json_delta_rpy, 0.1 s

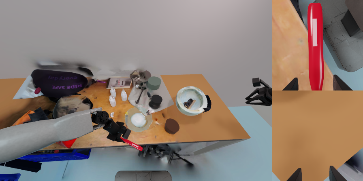R 470 -576 211, 23 30 -93, 79 -62 -1, 28. L 319 128 49, -24 -51 -83, -90 44 -1, 37. Base. Head 0 48. Camera 157 58 657, 66 0 -75, 0 -100 0

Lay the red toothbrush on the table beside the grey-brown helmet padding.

{"right": {"grip": 0.32}, "left": {"position": {"x": -1.0, "y": -3.9, "z": -5.2}, "rotation": {"roll": -0.1, "pitch": -0.1, "yaw": -0.1}, "grip": 0.40}}
